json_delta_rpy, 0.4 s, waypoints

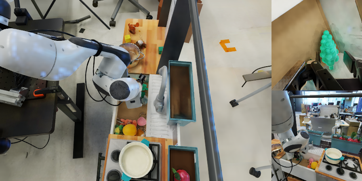R 696 -13 -49, 24 48 -84, 59 62 52, 44. Camera 647 -460 779, 3 45 -89, 100 -8 -1

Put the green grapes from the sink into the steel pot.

{"arm": {"position": {"x": 10.2, "y": 11.6, "z": -25.8}, "rotation": {"roll": -0.1, "pitch": -0.7, "yaw": -0.4}, "grip": 0.52}}
